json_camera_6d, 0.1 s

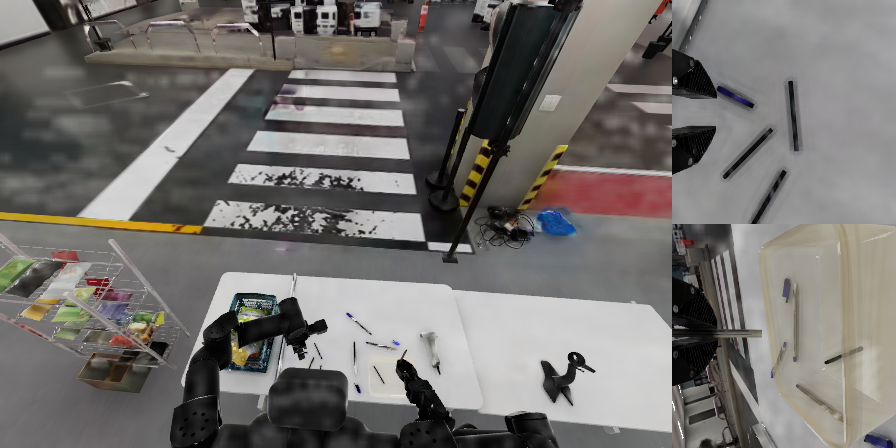R 263 562 1133, -25 -27 93, -96 -4 -28, 8. L -161 574 1265, -2 69 72, 38 67 -64, 26. Camera 1377, 1 -70 -72
{"right": {"position": [0.263, 0.562, 1.133], "rotation": [-0.112, 0.961, 0.253, -0.961, -0.039, -0.275], "gripper": 0.008}, "left": {"position": [-0.161, 0.574, 1.265], "rotation": [0.924, -0.266, 0.275, 0.382, 0.671, -0.635], "gripper": 0.026}}

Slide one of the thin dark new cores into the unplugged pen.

{"right": {"position": [0.263, 0.562, 1.133], "rotation": [-0.112, 0.961, 0.253, -0.961, -0.040, -0.275], "gripper": 0.000}, "left": {"position": [-0.152, 0.578, 1.258], "rotation": [0.853, -0.369, 0.370, 0.522, 0.612, -0.594], "gripper": 0.026}}
